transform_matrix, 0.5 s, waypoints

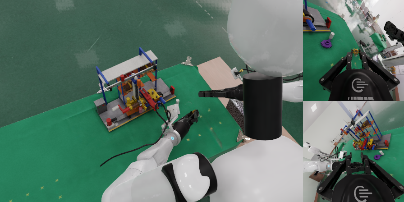R 410 -145 247, 53 81 -24, 50 -53 -69, 35. L 399 -119 121, 48 -78 -41, -45 -62 65, 26. Camera -133 351 1196, 52 -24 -82, -42 -91 0
right matrix: 0.683 0.499 0.534 0.410 -0.248 -0.530 0.811 -0.145 0.687 -0.686 -0.238 0.247; gripper: 0.035
left matrix: 0.756 -0.449 0.477 0.399 0.126 -0.616 -0.778 -0.119 0.643 0.648 -0.409 0.121; gripper: 0.026

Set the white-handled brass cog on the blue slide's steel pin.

right matrix: 0.683 0.499 0.534 0.410 -0.247 -0.530 0.811 -0.145 0.688 -0.686 -0.238 0.247; gripper: 0.036
left matrix: 0.833 -0.022 0.553 0.405 0.513 -0.344 -0.787 -0.110 0.208 0.939 -0.275 0.157; gripper: 0.000
